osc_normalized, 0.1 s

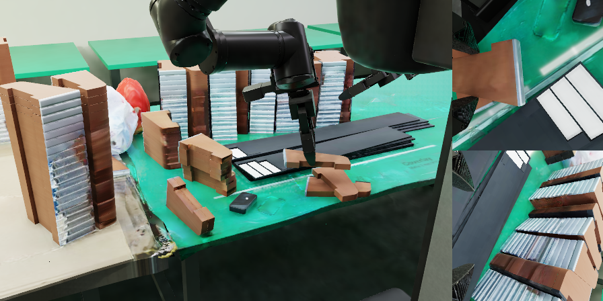R 406 -216 169, 70 39 -60, 49 -87 0, 92. L 248 -2 83, -13 -19 -97, 81 -58 0, 56. Camera -537 591 524, 83 -38 -40, -42 -91 -1

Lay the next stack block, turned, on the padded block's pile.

[0.000, 0.000, 0.000, 0.000, 0.000, 0.000, -0.99, -0.043, -0.064, -0.033, 0.002, 0.000, 0.051, 0.14]
